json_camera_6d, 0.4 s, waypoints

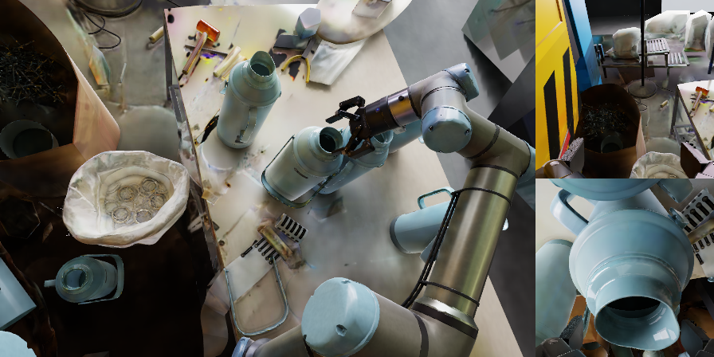R 163 -106 793, -72 27 64, 8 95 -30, 87. L -311 122 200, -41 -60 69, 90 -13 42, 87. Camera 1579, 27 -31 -91
{"right": {"position": [0.163, -0.106, 0.793], "rotation": [0.693, 0.162, 0.702, 0.084, 0.949, -0.302], "gripper": 0.087}, "left": {"position": [-0.311, 0.122, 0.200], "rotation": [0.168, -0.790, -0.590, 0.898, -0.125, 0.423], "gripper": 0.087}}

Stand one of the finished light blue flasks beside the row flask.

{"right": {"position": [0.126, -0.170, 0.764], "rotation": [0.684, 0.330, 0.650, -0.130, 0.933, -0.337], "gripper": 0.088}, "left": {"position": [-0.311, 0.122, 0.200], "rotation": [0.168, -0.790, -0.590, 0.898, -0.125, 0.423], "gripper": 0.087}}
